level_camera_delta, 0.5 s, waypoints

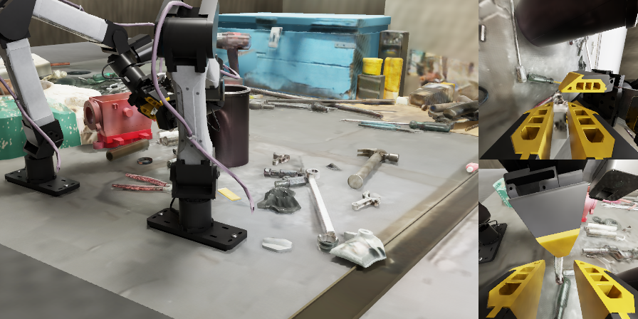R -174 297 1178, -64 43 64, 70 -2 71, 39. L -192 283 1199, 66 68 -32, 51 -72 -47, 16. Camera 438, 0 32 95, 100 -1 0

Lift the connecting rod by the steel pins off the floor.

R593484437482537503501 L459453548500475508484
